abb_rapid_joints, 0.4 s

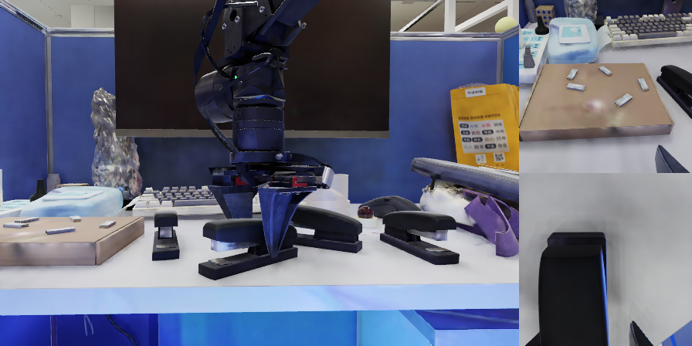R joints 40 135 116 -70 0 89, 346 -1 26, -2 -1 -100, -75 -66 2, 49. L joints -4 2 2 -11 -2 0, 240 290 117, 97 -5 -23, -5 -100 2, 88. Camera -32 -5 117, 100 1 -4, 1 -100 0
T_ROB_R: MoveAbsJ [39.7,134.6,116.0,-70.0,0.0,89.0], vmax, fine, tool0;
T_ROB_R: g_MoveTo 48.6;
T_ROB_L: MoveAbsJ [-3.7,2.0,2.2,-10.9,-1.8,0.2], vmax, fine, tool0;
T_ROB_L: g_MoveTo 87.8;

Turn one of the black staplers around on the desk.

T_ROB_R: MoveAbsJ [39.8,135.1,115.0,-67.8,0.0,88.6], vmax, fine, tool0;
T_ROB_R: g_MoveTo 37.8;
